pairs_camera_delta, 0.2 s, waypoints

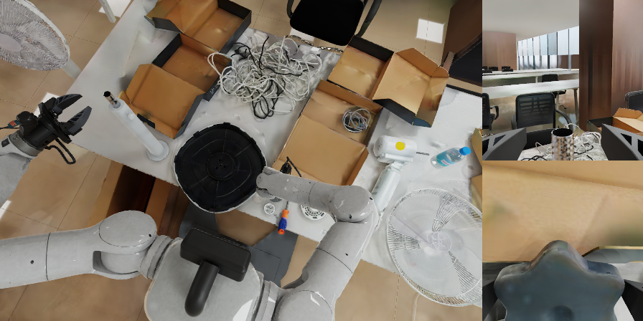R 207 105 1104, 43 8 90, 82 37 -43, 81. L -450 -161 701, 75 -64 14, 66 72 -23, 59. Camera 1120, 0 -31 -95

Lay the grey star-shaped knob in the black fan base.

R: position x=+1 y=+2 z=+4 rotation rx=-0.1 ry=+0.0 rz=-0.3 grip=-3 | L: position x=+0 y=+0 z=+0 grip=+1
